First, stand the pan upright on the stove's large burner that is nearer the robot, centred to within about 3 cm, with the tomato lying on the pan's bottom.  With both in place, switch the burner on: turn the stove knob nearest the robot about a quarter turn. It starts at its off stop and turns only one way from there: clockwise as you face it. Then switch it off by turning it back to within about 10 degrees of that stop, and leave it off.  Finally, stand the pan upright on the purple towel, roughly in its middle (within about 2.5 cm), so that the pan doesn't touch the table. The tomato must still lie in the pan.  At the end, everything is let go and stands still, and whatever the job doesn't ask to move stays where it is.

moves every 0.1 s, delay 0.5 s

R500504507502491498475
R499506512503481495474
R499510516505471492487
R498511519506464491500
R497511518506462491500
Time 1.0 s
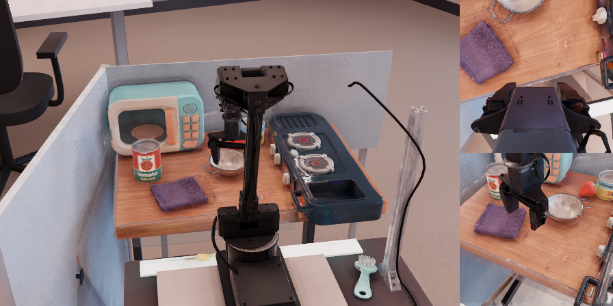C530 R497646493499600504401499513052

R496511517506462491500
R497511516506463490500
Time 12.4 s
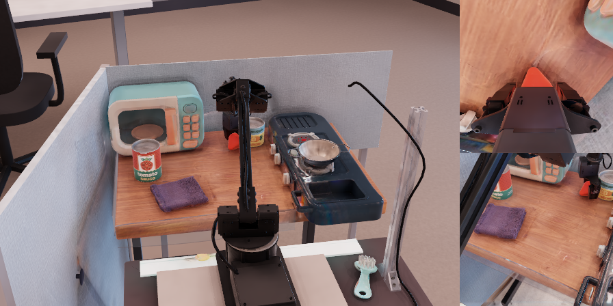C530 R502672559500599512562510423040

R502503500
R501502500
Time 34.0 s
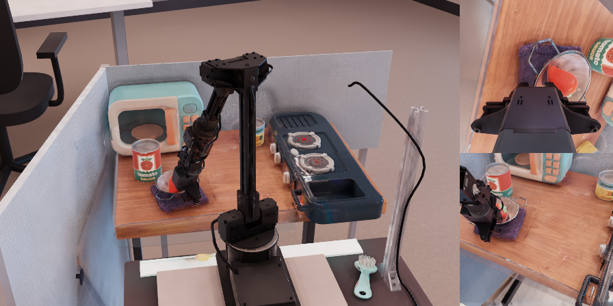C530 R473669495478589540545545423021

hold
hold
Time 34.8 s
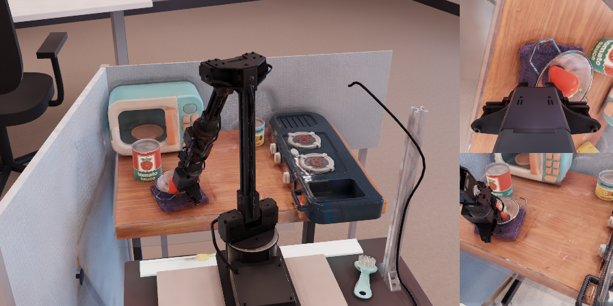C530 R474670495479590539546545423021

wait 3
R502490496
R504480492
R504467491
R504458492
R502459495503500502500
R499462499503500502500
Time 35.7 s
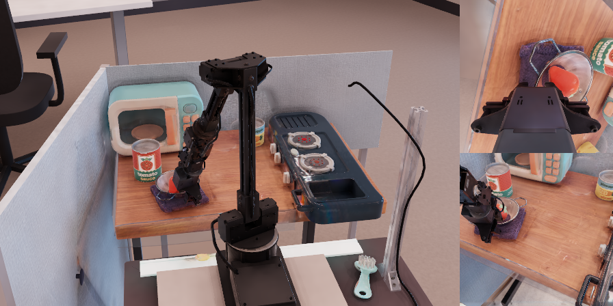C530 R474668494479590538546544422021

R498473501503500502500
R498482502503500502500
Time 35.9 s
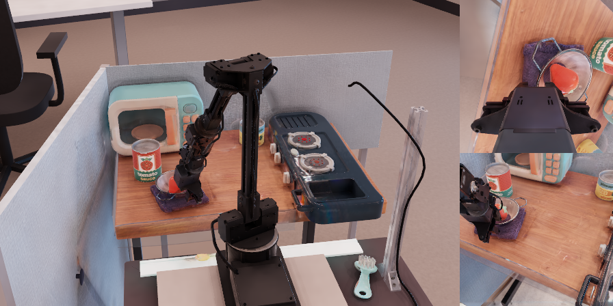C530 R475664492480591537546542422021

R499491500
R498494501
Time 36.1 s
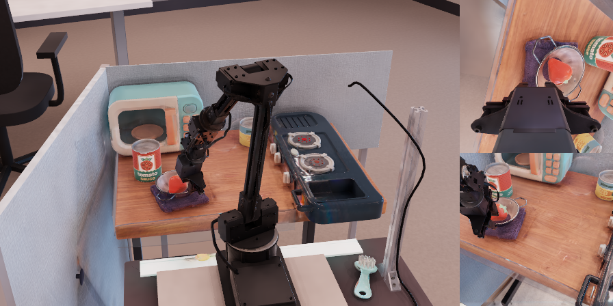C530 R477656490481591536546541421021

R498496501
R499496500
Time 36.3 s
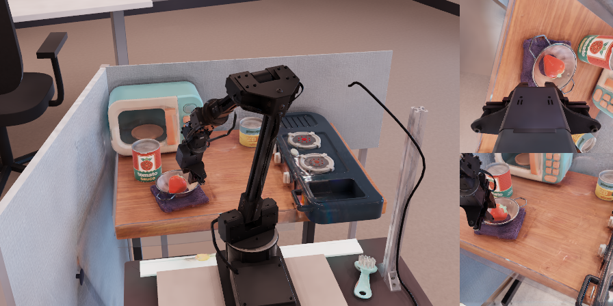C530 R477651490480590538545543422021

R499497499
R498497500
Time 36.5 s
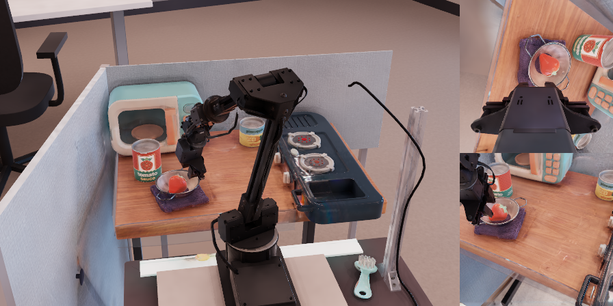C530 R477651490480590538545543422021

R499498500
hold
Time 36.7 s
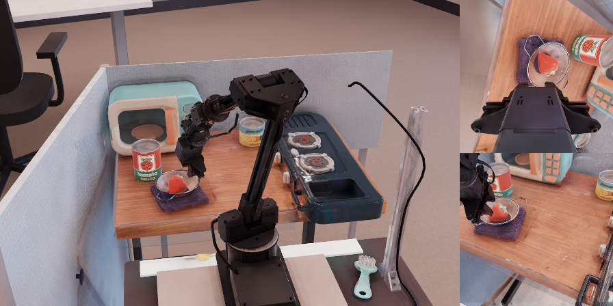C530 R476650490480590538545543422021

hold
hold
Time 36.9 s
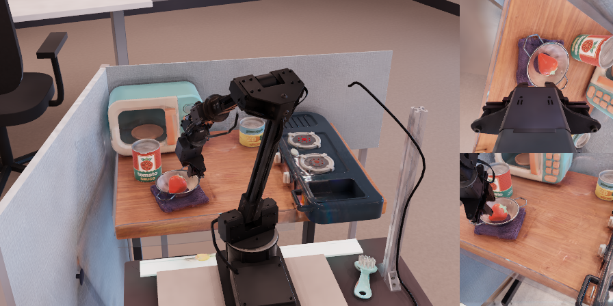C530 R476650490480590538545544422021

hold
hold
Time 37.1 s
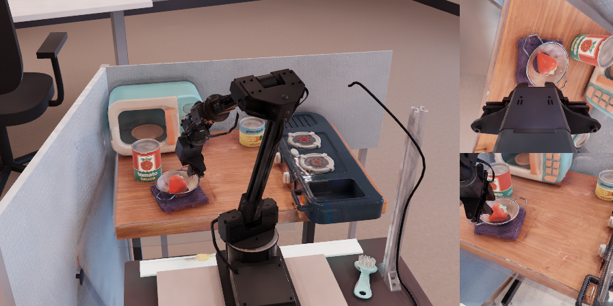C530 R476650490479590539545544422021

hold
hold
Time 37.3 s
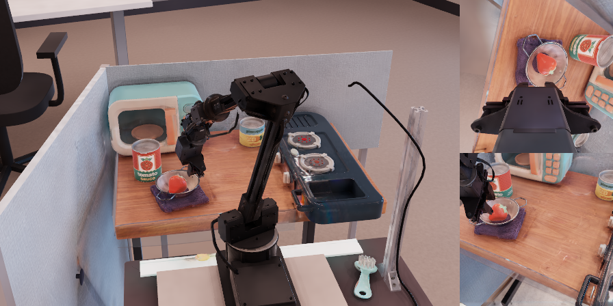C530 R476650490479590539545544422021

hold
hold
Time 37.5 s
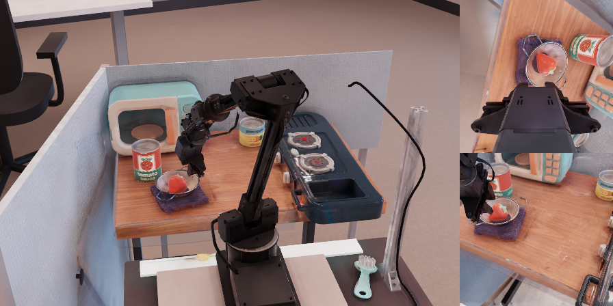C530 R476650490479590539545544422021

hold
hold
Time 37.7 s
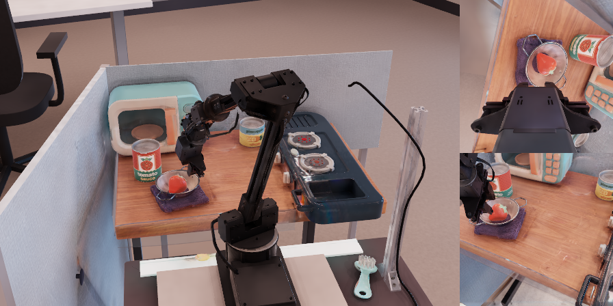C530 R476650490479590539545544422021

hold
hold
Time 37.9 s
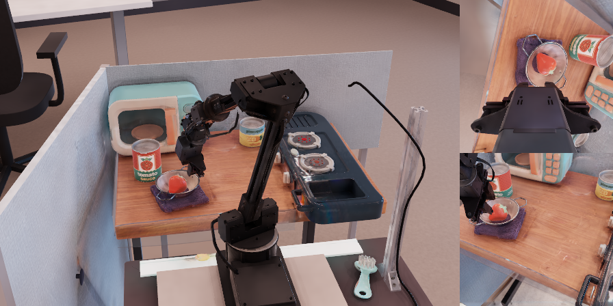C530 R476650490479590539545544422021

hold
hold
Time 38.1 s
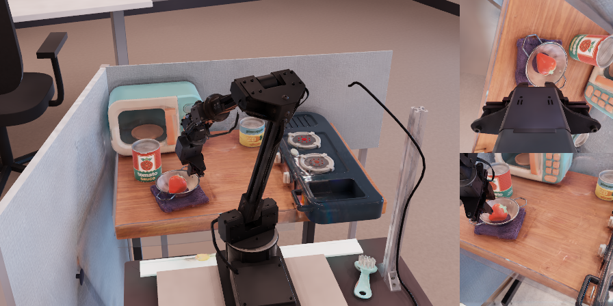C530 R476650490479590539545544422021

done
